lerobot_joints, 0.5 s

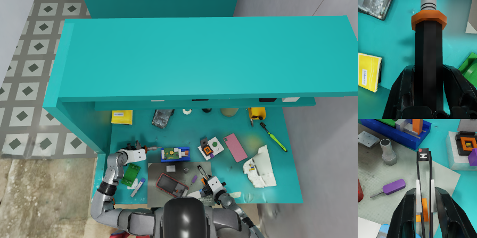R joints 24 -44 21 -31 21 15 0, 184 -124 63, 72 40 -57, 53 -85 7, 18. L joints -21 62 -7 -14 13 22 -69, 299 209 140, 43 -26 -87, -90 -9 -42, 28. Camera 9 27 1188, 39 -2 -92, -3 -100 1
{"right_j1.pos": 24.4, "right_j2.pos": -43.6, "right_j3.pos": 21.0, "right_j4.pos": -30.5, "right_j5.pos": 21.1, "right_j6.pos": 15.5, "right_j7.pos": -0.5, "right_grip.pos": 23, "left_j1.pos": -21.0, "left_j2.pos": 62.5, "left_j3.pos": -7.1, "left_j4.pos": -14.4, "left_j5.pos": 12.6, "left_j6.pos": 22.3, "left_j7.pos": -68.8, "left_grip.pos": 34}

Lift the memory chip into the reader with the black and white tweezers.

{"right_j1.pos": 44.0, "right_j2.pos": -26.4, "right_j3.pos": 16.6, "right_j4.pos": -15.9, "right_j5.pos": 18.5, "right_j6.pos": -9.0, "right_j7.pos": -7.5, "right_grip.pos": 16, "left_j1.pos": -0.4, "left_j2.pos": 49.2, "left_j3.pos": 9.6, "left_j4.pos": -30.9, "left_j5.pos": 9.1, "left_j6.pos": 53.4, "left_j7.pos": -60.6, "left_grip.pos": 14}
